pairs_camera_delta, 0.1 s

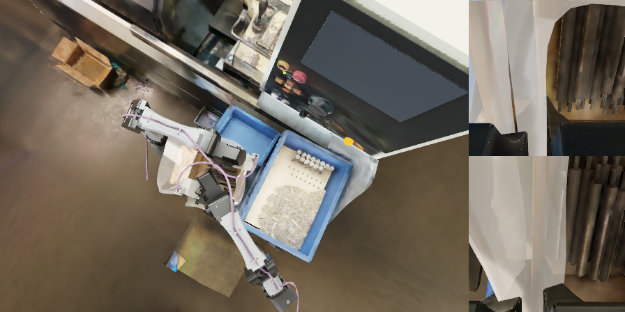R -88 155 1121, -39 4 92, 27 -95 15, 4. L -34 11 1153, 34 22 91, -27 95 -13, 3. Camera 1299, 0 -14 -99

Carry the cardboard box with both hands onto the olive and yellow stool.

R: position x=+0 y=-2 z=-15 rotation rx=+1.1 ry=-1.9 rz=+1.3 grip=-4 | L: position x=+5 y=-1 z=-23 rotation rx=-1.4 ry=+4.6 rz=+0.4 grip=-3
